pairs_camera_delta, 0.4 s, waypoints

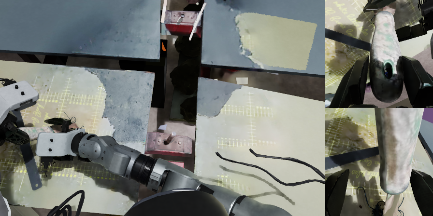R -288 69 588, -91 -12 41, 14 -99 3, 65. L -305 57 506, 6 41 91, 74 60 -32, 37. Camera 657, 0 -37 -93

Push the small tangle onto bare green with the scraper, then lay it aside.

R: position x=+67 y=-34 z=-24 rotation rx=+1.3 ry=+0.3 rz=+3.7 grip=+5 | L: position x=-9 y=-2 z=+0 rotation rx=+1.1 ry=-2.2 rz=-0.3 grip=-37
